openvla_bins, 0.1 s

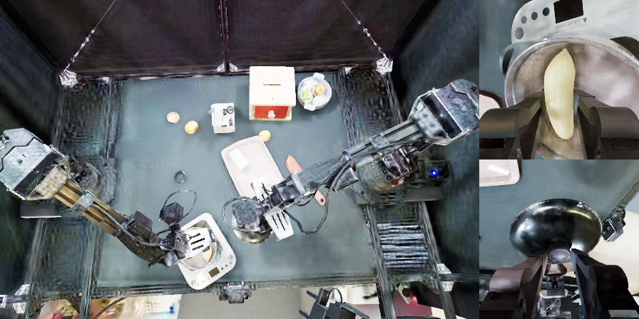R 42 155 771, -42 50 76, 38 86 -35, 26. L -102 242 867, 36 14 92, -87 41 28, 21. Camera 951, 0 -36 -93

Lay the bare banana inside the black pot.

128 128 128 128 128 128 49 128 128 127 128 128 128 138
